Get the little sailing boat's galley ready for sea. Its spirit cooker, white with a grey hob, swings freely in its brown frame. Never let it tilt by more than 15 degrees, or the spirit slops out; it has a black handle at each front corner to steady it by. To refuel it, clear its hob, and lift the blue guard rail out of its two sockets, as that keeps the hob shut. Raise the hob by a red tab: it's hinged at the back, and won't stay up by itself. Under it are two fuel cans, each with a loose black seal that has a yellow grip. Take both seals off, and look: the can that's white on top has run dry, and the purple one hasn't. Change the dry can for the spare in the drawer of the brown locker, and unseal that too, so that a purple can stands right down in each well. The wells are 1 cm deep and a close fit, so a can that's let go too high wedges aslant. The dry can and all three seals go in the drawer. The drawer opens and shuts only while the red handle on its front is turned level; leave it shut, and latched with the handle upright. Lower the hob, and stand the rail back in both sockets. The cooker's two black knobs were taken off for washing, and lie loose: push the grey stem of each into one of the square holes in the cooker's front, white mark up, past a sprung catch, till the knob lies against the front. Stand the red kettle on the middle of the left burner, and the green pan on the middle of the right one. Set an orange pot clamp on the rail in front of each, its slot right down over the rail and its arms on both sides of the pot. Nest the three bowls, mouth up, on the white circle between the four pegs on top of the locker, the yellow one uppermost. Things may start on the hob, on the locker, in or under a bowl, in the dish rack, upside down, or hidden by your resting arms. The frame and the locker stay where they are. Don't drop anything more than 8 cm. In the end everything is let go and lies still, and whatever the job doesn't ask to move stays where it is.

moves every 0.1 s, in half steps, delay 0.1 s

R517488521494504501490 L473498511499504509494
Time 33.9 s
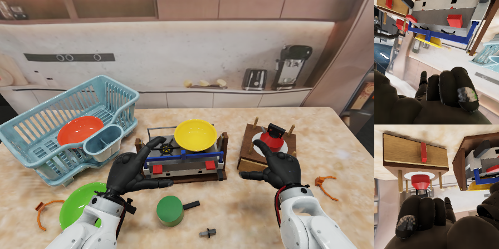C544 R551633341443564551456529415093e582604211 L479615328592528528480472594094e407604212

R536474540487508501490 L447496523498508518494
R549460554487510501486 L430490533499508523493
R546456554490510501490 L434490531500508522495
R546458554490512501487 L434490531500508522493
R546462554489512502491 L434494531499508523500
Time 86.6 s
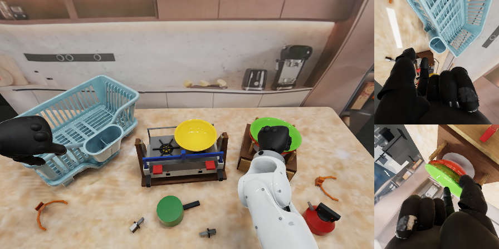C544 R566627356523587544460549423040e559613229 L409603326501600500565500576024e371559220

R480430487501488498500
R475458491497476498500
R471484493493468496500
R471492497496466495500
R472500499495464497500
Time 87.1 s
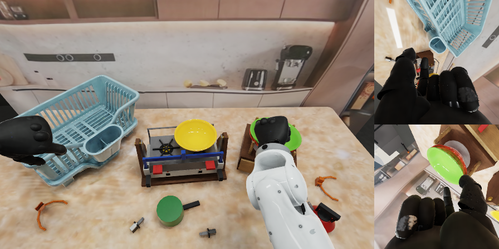C544 R558618354514588545479547415040e565612227 L409603326501600500565500576024e371559220

R474502500493464496500
R477500499494464494496
R474500500493464496500
R474500500493466496500
R473496501496464495500
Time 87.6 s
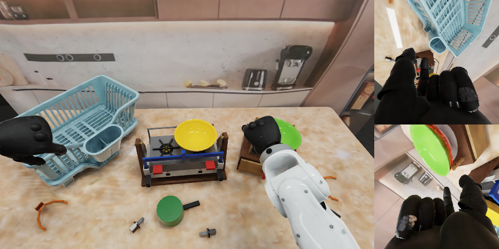C544 R548619353501591542511541410040e576608227 L409603326501600500565500576024e371559220

R474498502496464495500
R476500503494466494500
R473500504493464496500
R472500503493464496500
R473502504494464494500
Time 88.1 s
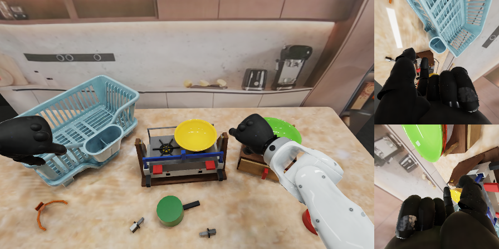C544 R539620353490593535542536417040e584604233 L409603326501600500565500576024e371559220

R471502505493464496500
R472502503493464496495
R471502505494464494495
R471504505493464496500
R469502504493464496500
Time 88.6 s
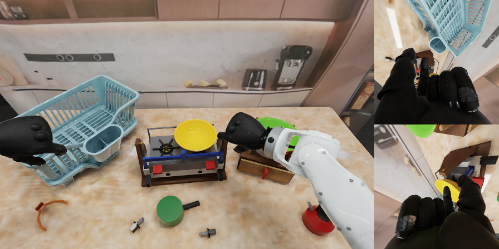C544 R530621353482595524569530434036e590598245 L409603326501600500565500576024e371559220

R472502506493464496500
R472502506493464496500e519454565
R475504505494466494500e520450564
R481504504496472495500
R483504503495478497500
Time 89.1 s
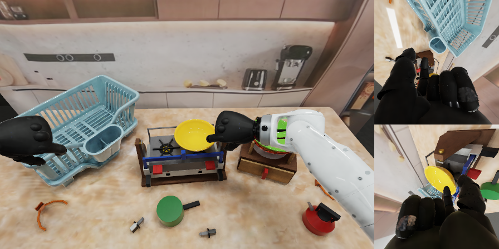C544 R521622353478597513587525458036e593590258 L409603326501600500565500576024e371559220

R492502504498488496500
R492500504499490497495e512468525
R490500501498488499495e514462530
R494504501498486496500
R491502503497486498500
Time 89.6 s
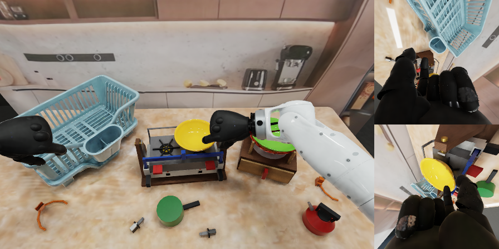C544 R518622353478597508592523469031e593584266 L409603326501600500565500576024e371559220

R488502504497486498500
R493500503498492499500e503472524
Re509476511
R509502501
R506500502
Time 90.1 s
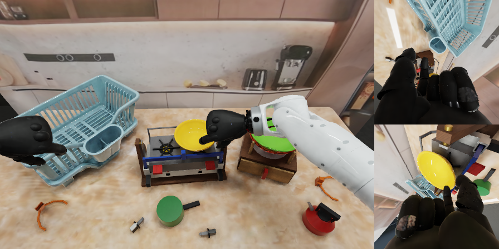C544 R516622353478597505594522474031e593580271 L409603326501600500565500576024e371559220

R503498502
R503498502
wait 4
R506520520
R512540544499500497500
R507532533
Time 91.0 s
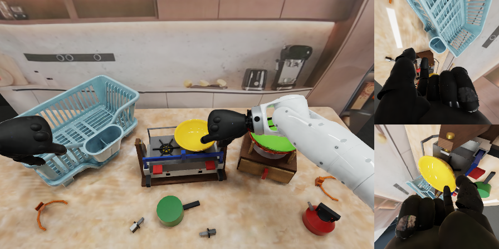C544 R518626357480598505594521474031e591579273 L409603326501600500565500576024e371559220

R500520522
R498522525e484486525
R498520518e488484521
R502512508
R498504503500498500471
